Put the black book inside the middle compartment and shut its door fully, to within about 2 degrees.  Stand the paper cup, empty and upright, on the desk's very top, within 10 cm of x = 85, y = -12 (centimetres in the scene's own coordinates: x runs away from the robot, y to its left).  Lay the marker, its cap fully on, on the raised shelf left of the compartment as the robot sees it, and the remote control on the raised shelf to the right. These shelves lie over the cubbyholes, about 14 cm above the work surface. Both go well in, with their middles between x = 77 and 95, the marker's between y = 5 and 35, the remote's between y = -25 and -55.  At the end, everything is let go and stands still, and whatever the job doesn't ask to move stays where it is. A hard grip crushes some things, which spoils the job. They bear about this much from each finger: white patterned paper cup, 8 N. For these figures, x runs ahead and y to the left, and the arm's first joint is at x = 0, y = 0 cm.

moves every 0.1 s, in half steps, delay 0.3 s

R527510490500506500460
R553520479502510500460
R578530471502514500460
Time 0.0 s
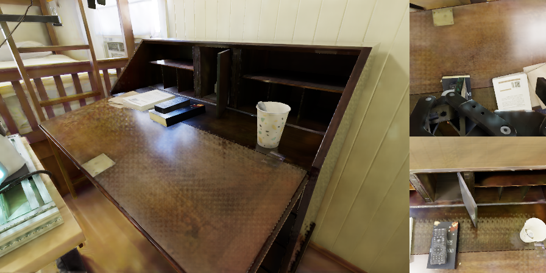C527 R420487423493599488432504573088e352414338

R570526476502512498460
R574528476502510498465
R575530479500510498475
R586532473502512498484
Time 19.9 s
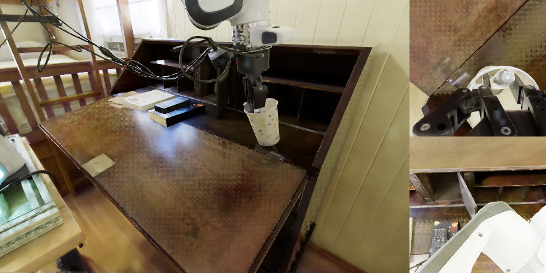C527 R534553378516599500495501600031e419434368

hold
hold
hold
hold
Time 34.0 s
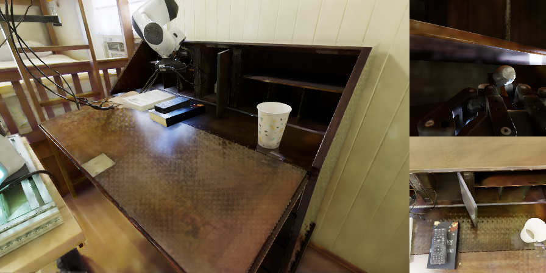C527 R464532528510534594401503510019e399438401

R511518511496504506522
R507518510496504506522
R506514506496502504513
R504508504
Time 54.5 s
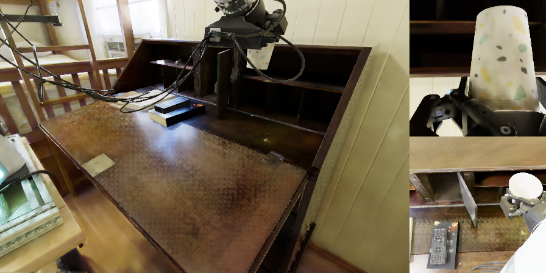C527 R541503410552547571420498560082e402422367

R469434612500486500500
R478452605500488500500
R484462597500488498500
R492478564500494498500
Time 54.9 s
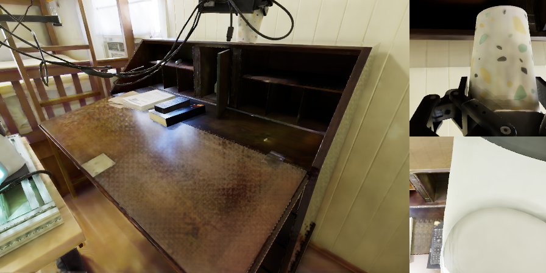C527 R535488428545548575415496553082e396419366

R498486566500494498500
R502492574500492496500
R503492590500490496500
R503494578502490496500
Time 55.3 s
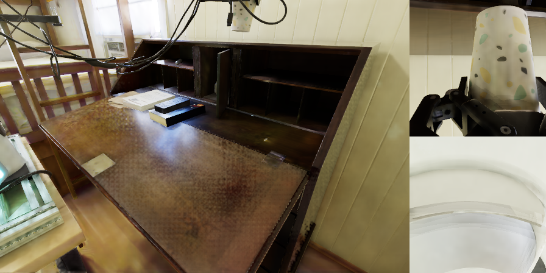C527 R532482441541547578412496548082e395419368

R505496584502490496500
R509494589504490496500
R508492601506488494500
R507492587506490496500
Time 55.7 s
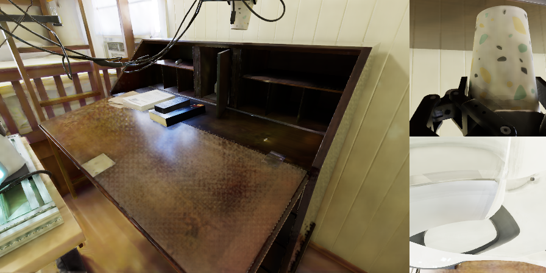C527 R532480451538547580410497544082e397421372

R507496591508488494500
R506498595508488494500
R508498597508486494500
R507514587506488494500
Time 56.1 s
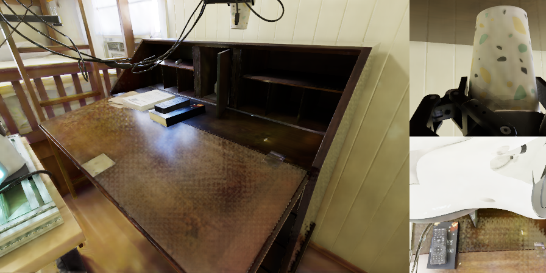C527 R533480463535545582408499540082e401424377

R507530575506488494500
R507544551504492494500
R506546532504492494500
R505540518504494494500
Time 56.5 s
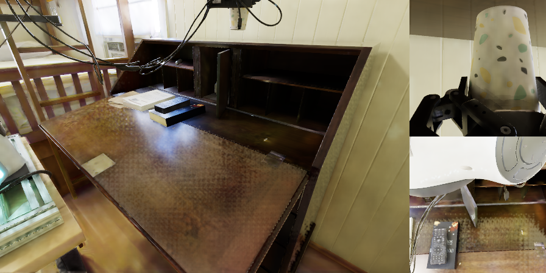C527 R533481475532543584407498536082e404429382

R501528510504494492506
R498518506504494492506
R496512504504496494505
R494510504504496494500
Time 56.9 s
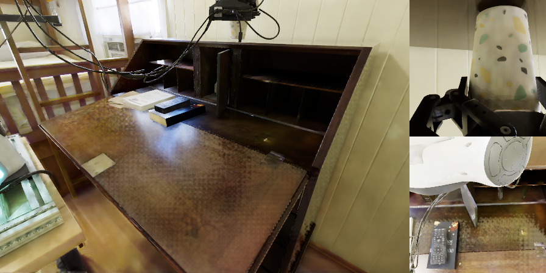C527 R534489479531543585406498535083e407432386

R492512502504496494500
R490514501504494494500
R488516499504494494500
R488512499504494496500
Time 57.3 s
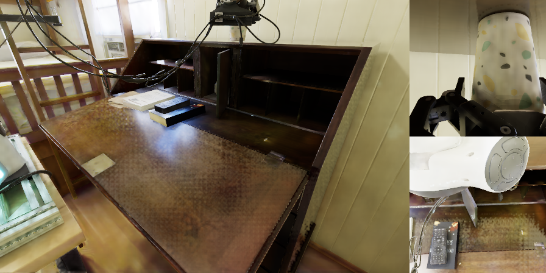C527 R535492479531543585406499535088e408433386

R486508499504496496500
R486502501504496496500
R486498501504496496500
R486498501502496496500
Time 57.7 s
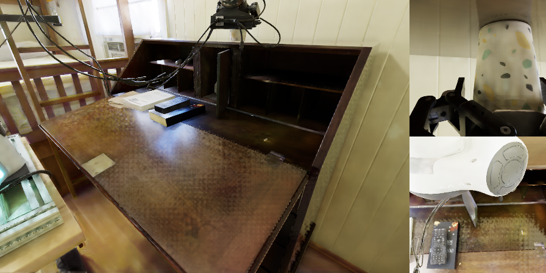C527 R535494479531543585406499534088e409434387

R486498501502496496500
R486498501502496496500
R488498499
R488496497
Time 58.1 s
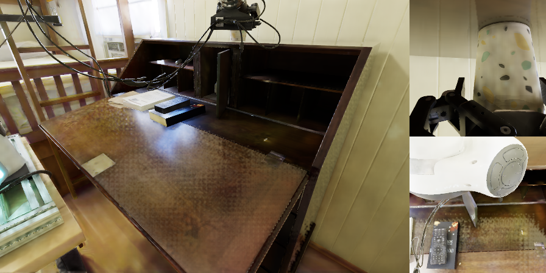C527 R535495479531542585406499534088e409434387

R492492496
R492492496
R496494498
hold
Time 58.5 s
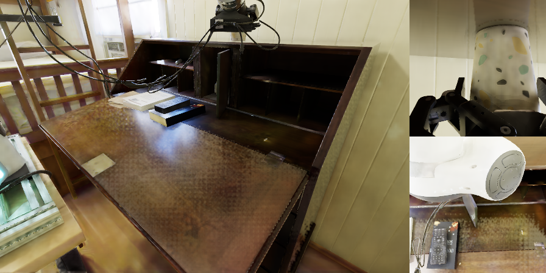C527 R534495479530541586406500533088e409434386

hold
hold
hold
hold
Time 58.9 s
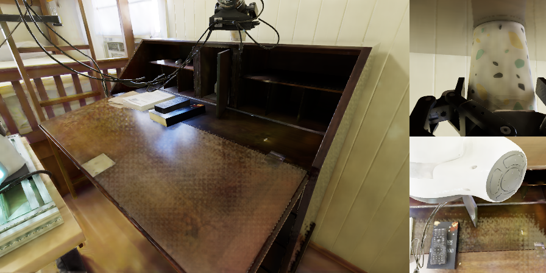C527 R533494479530541586406500533088e408433386

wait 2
R497506490
R491510477
R485512457
R478508441
R471498422
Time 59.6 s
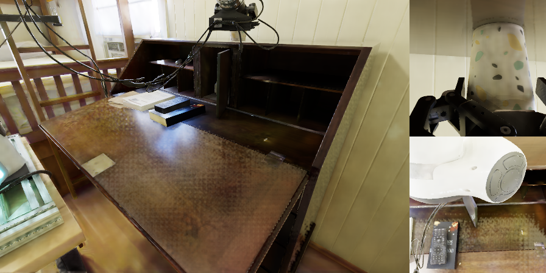C527 R533495478530541586406500533088e408433385

R463488410
R461482415
R453482413
R445488413498502500500
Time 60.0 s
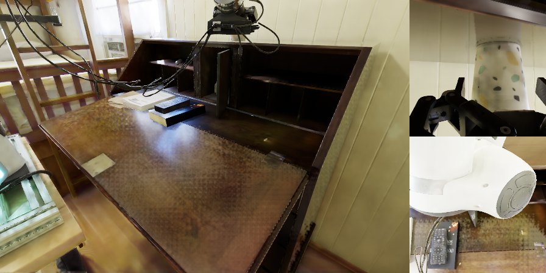C527 R532498471530542586406501533088e407430382

R443492416
R431508424492504502500
R422520429486508503500
R418530437482510503500
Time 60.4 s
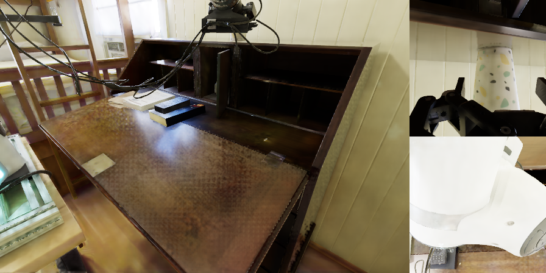C527 R527496459531541586406501534088e402424375

R413536443478512503500
R409538448478514501500
R409540450476514501500
R430526462482512501500
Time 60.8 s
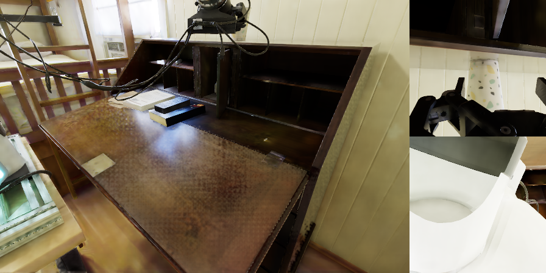C527 R518499449533546583407501536088e395419369

R432526460482512501500
R433530456482512501500
R427538451480514501500
R442528462484510501500
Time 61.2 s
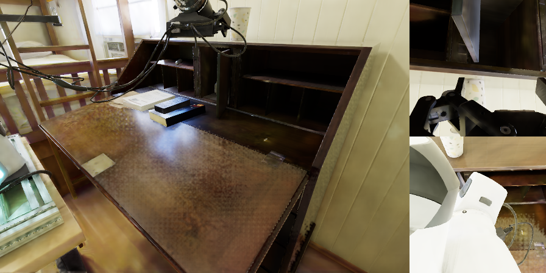C527 R507505444537553576409504541088e387416363

R442528462486512501500
R442532460484512503500
R435540456484516505500
R428546458484516507500
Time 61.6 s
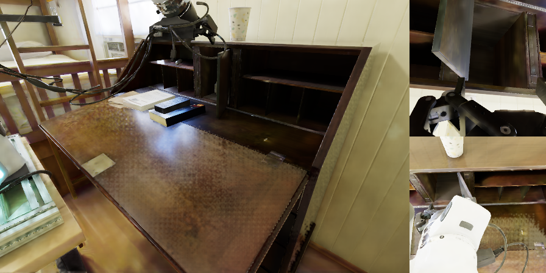C527 R497511439539560570411506545088e382414359

R426548459485518509500
R428548460485520509500
R430552460487520511500
R434554462489520513500
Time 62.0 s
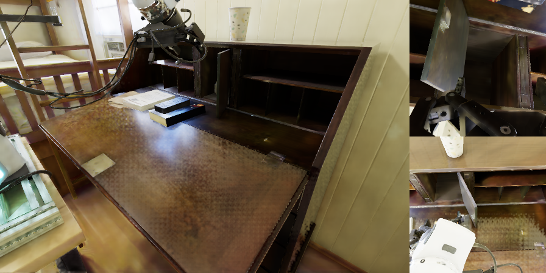C527 R487519434541567562413508548088e378413356

R436556464489520513500
R458534473493516510500
R459536475493516510500
R458540473491516509500
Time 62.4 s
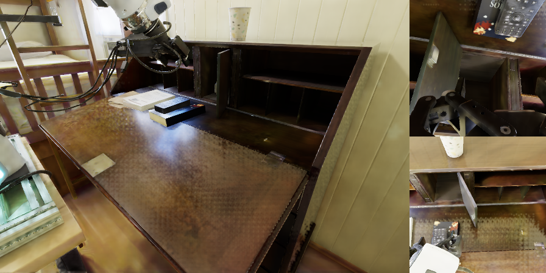C527 R476528429540573555415507553088e376413355

R454548471491518511500
R463540476491514509500
R469538478492512508500
R477534481492510506500
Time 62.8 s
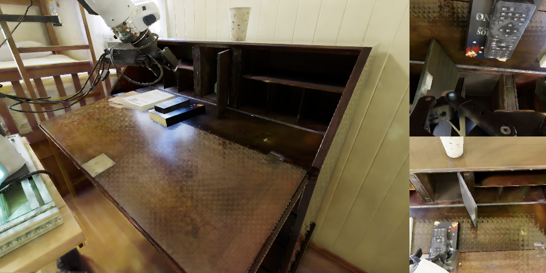C527 R468536425539577551418503558088e375412355

R481532483492510506500
R485530483490510505500
R491526485490510503500
R493522490492508504500
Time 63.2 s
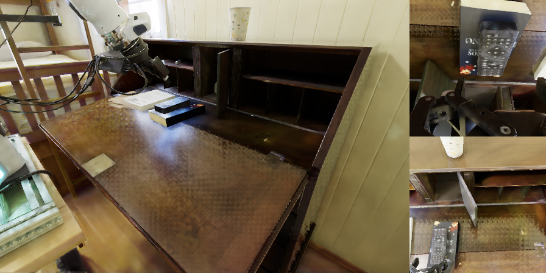C527 R462541423537580548420500561088e375412356

R497520490492508504500
R497518490492508502500
R497518490494508502500
R497516490494508502500
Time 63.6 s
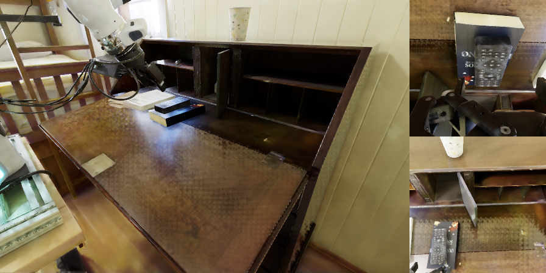C527 R459545421535582545422500562088e376413357

R503512490494506502500
R506508492494506502500
R510504493494506500500
R510502495494506500500
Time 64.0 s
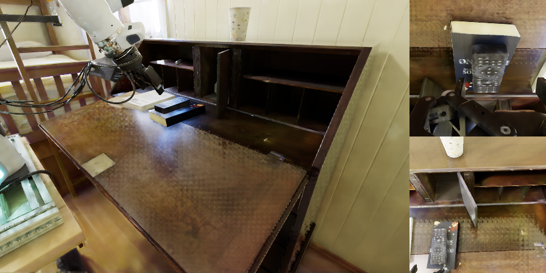C527 R457547420535583544422499563088e376413358

R510502495494506500500
R510502495494506500500
R510502499496504500500
R510502503
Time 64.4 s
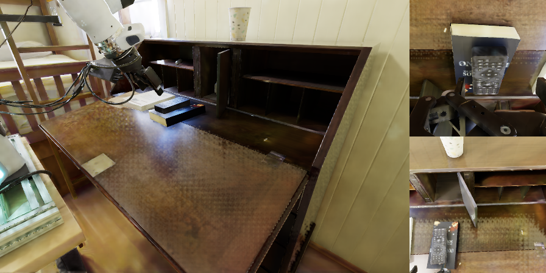C527 R456548420535583544423499563088e376413358

R510500505
R508500504
R506500502
hold
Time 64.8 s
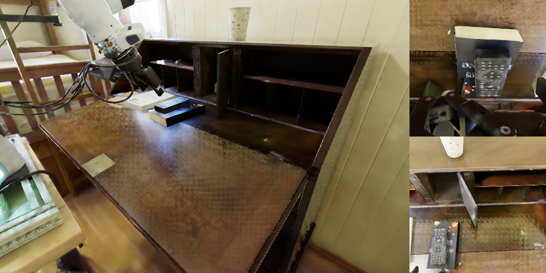C527 R457548419535584542423501564088e377413359

hold
hold
hold
hold
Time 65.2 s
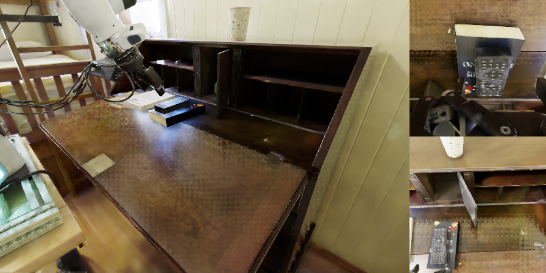C527 R458548420536584541424501565088e377413360

hold
hold
R507518510
R515536519500496500500
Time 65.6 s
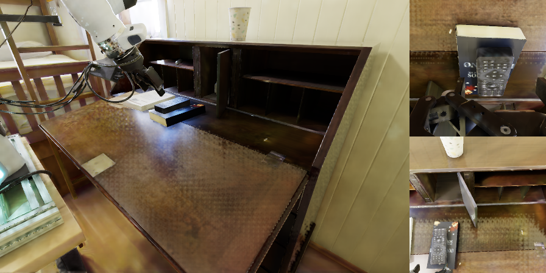C527 R458548419536584541424501565088e378413360

R519540519
R525548522498492500500
R527548520500492498500
R527544518500494498500
R527538514500494498500
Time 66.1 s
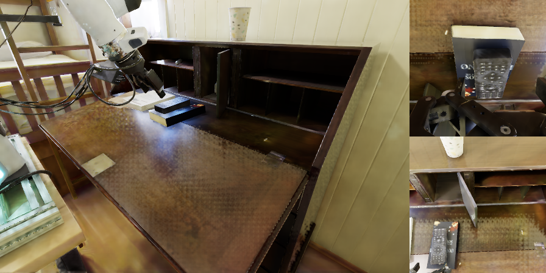C527 R458551421535584541424500566088e380414363

R525532510500494498500
R521526509500494496500
R519524509502494496500
R518522507502494496500
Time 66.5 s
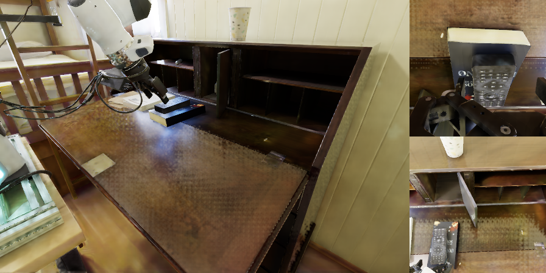C527 R460557424534585541424500565088e384416369

R518522507
R516518507
R514514505
R512508503
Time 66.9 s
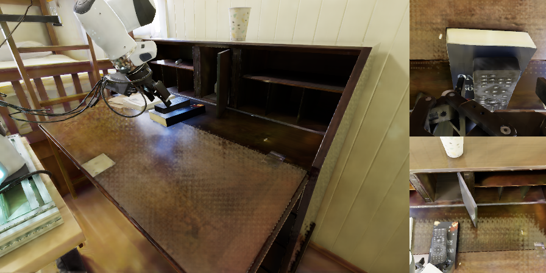C527 R461560425534584541423500564088e387417372

R510506503
R510504503
R508502502
R508502500
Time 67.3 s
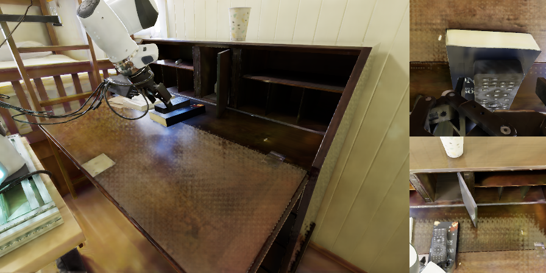C527 R462561425534585541423500564088e388418374

R506502498
hold
hold
hold
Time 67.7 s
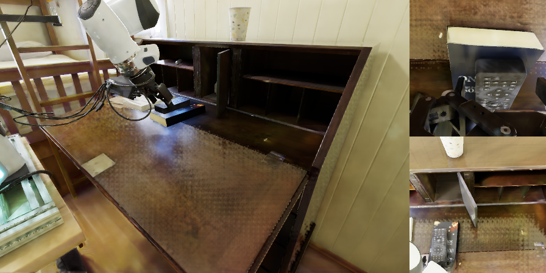C527 R463562426535584542422500563088e388419374

R498500502
R496500502
R496500502
hold
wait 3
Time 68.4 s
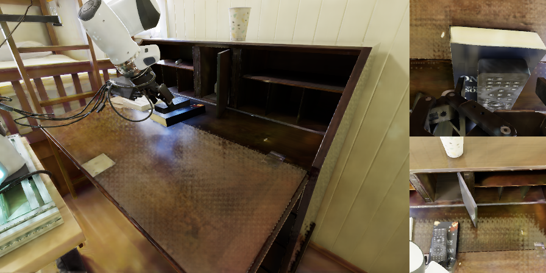C527 R464562425535584543422500563088e389419374

hold
hold
R500500498500502500460
R500500498500502500460
R500500498498500500460
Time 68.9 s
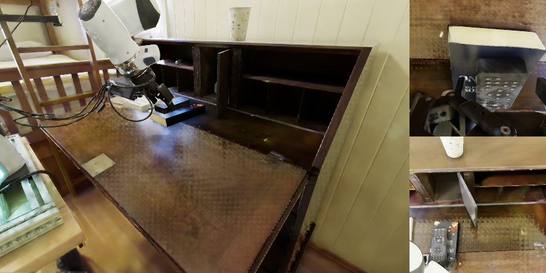C527 R463562426535584543422500562088e389419374

R500500498498500500460
R500500498498500500460
R500500498498500500460
R500500498498500500460
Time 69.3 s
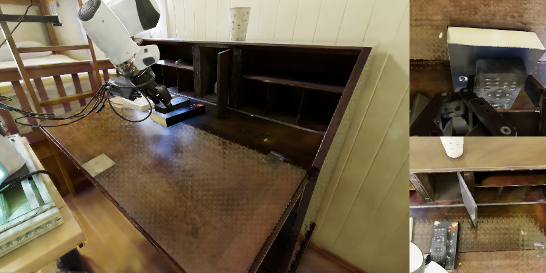C527 R463562426535584543422500563063e389419374

R500500498498500500460
hold
hold
hold
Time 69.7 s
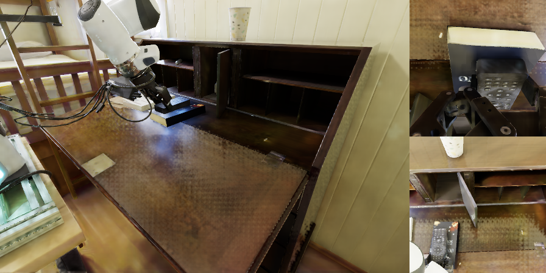C527 R463562426535584543422500563059e389419374

hold
R502464496
R504430492
R520410473506510502490
R527398456514518503490
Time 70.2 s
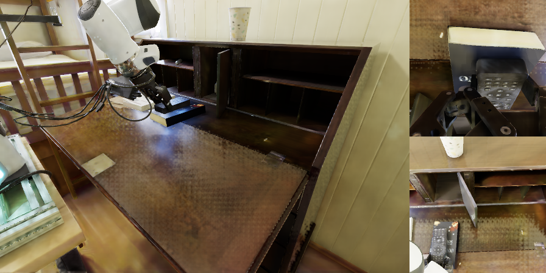C527 R463562425535584542422501563059e388418374

R530414432518524503490
R529434416520526505490
R528452410520526507490
R514470435516518507490
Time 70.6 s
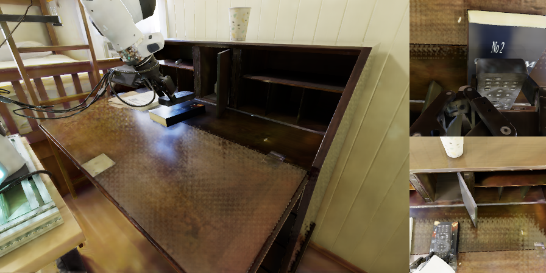C527 R469553422536585539424502565059e385416369

R515476447518516507490
R519476451520516507490
R529476446520518507490
R543472447520516505490
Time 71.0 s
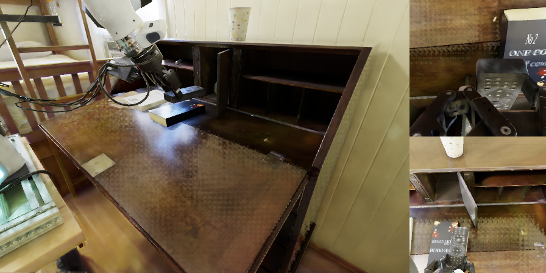C527 R477546409542583537433500574059e382414361

R553470449520514503490
R554468461520512501490
R566466474518510499490
R575468485518506497490
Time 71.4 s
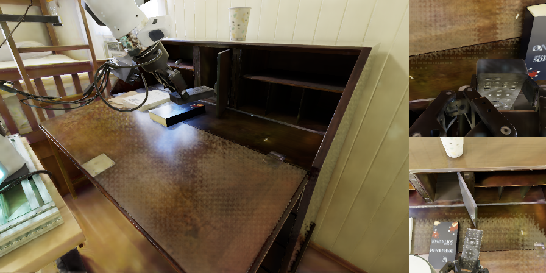C527 R483544399544582536440497580059e382414359

R579472491516504497490
R588478497512500497490
R594484504510498495490
R600488508508496494490
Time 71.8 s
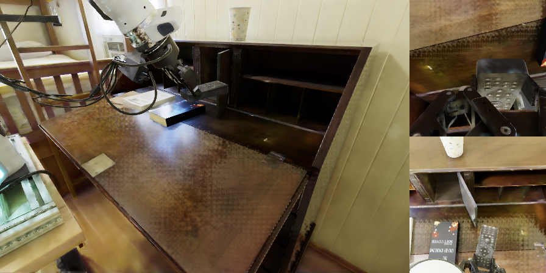C527 R493539393548579538444495583059e384414357

R574494510508496496490
R578494509506494494490
R582492509506492492490
R594486510507490490490
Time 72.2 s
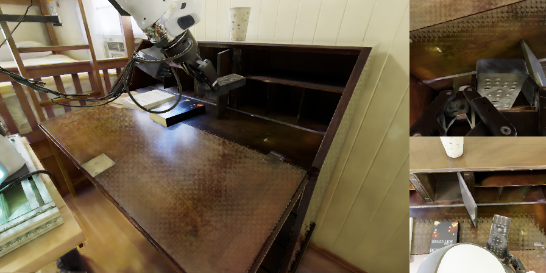C527 R506535392552576540444495583059e388416360

R576488507506492492490
R580488507506492492490
R584486509506492492490
R592484510507492490490
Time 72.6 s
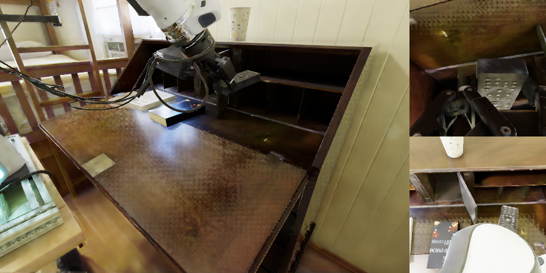C527 R517534393554573541443497582059e394418363

R578486509506492492490
R570490506506492492490
R562492508506492494490
R556490507506492494490
